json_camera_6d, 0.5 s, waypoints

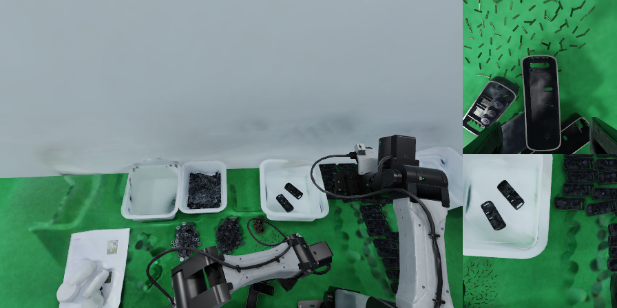R 340 91 664, -2 16 99, 100 -2 2, 98. L 138 366 738, -9 50 86, 71 64 -29, 58. Camera 884, -1 -63 -78
{"right": {"position": [0.340, 0.091, 0.664], "rotation": [-0.026, -0.987, 0.161, 0.999, -0.022, 0.025], "gripper": 0.098}, "left": {"position": [0.138, 0.366, 0.738], "rotation": [0.697, -0.586, 0.414, 0.711, 0.639, -0.293], "gripper": 0.058}}

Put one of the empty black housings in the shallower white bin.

{"right": {"position": [0.340, 0.091, 0.664], "rotation": [-0.025, -0.987, 0.161, 0.999, -0.021, 0.025], "gripper": 0.098}, "left": {"position": [0.129, 0.390, 0.777], "rotation": [0.700, -0.560, 0.442, 0.701, 0.658, -0.275], "gripper": 0.059}}
